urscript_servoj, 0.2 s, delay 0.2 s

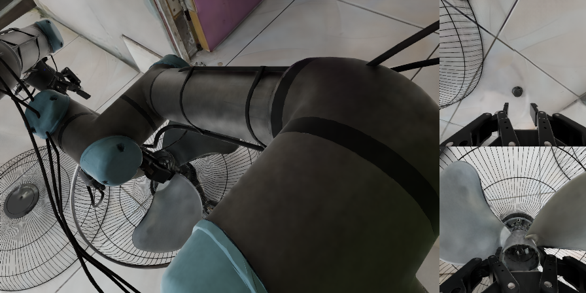R joints 146 -45 72 -114 -108 97, 366 334 198, 23 -21 -95, 65 76 -1, 66. L joints 119 -31 61 -105 -114 -238, 635 681 106, 0 -47 -88, 100 0 0, 44. Camera -1 4 873, 51 25 -82, 13 -97 -21
servoj([2.5483, -0.7820, 1.2628, -1.9941, -1.8820, 1.7007]) # right
rq_move(63) # right
servoj([2.0746, -0.5498, 1.0725, -1.8391, -1.9953, -4.1487]) # left
rq_move(128) # left

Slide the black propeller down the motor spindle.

servoj([2.5472, -0.7766, 1.2653, -1.9985, -1.8815, 1.6991]) # right
rq_move(180) # right
rq_move(127) # left
